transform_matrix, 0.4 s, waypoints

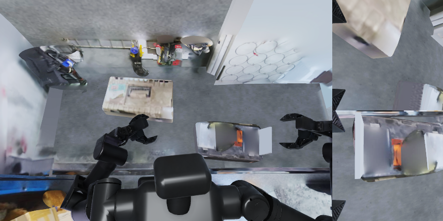R 270 -496 213, 16 42 -89, 98 -19 9, 103. L 349 92 86, 33 -61 -72, -92 -38 -10, 103. Camera 60 33 1183, 33 -1 -95, -3 -100 0
right matrix: 0.134 0.977 0.164 0.270 0.889 -0.192 0.415 -0.496 0.437 0.090 -0.895 0.213; gripper: 0.103
left matrix: 0.215 -0.920 0.327 0.349 -0.696 -0.379 -0.610 0.092 0.685 -0.096 -0.722 0.086; gripper: 0.103

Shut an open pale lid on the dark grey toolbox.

right matrix: 0.112 0.990 0.082 0.259 0.904 -0.136 0.406 -0.501 0.413 0.028 -0.910 0.177
left matrix: 0.155 -0.943 0.296 0.364 -0.762 -0.305 -0.572 0.138 0.629 -0.137 -0.765 0.106
